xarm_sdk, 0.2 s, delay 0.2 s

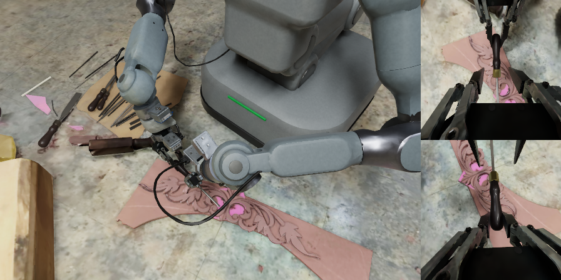R 318 -50 124, 4 47 -88, 100 -9 0, 24. L 329 26 172, -4 -50 -87, -100 8 0, 50. Camera 603 337 951, -43 -38 -82, -66 75 0
right.set_servo_cartesian([318.0, -50.3, 124.1, 179.9, -28.3, 85.2])
right.set_gripper_position(201)
left.set_servo_cartesian([328.7, 25.8, 172.1, -179.7, -29.9, -94.9])
left.set_gripper_position(419)

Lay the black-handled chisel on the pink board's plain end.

right.set_servo_cartesian([318.1, -50.3, 124.1, 179.9, -28.3, 85.2])
right.set_gripper_position(0)
left.set_servo_cartesian([324.2, 3.0, 128.6, -180.0, -29.8, -94.7])
left.set_gripper_position(417)
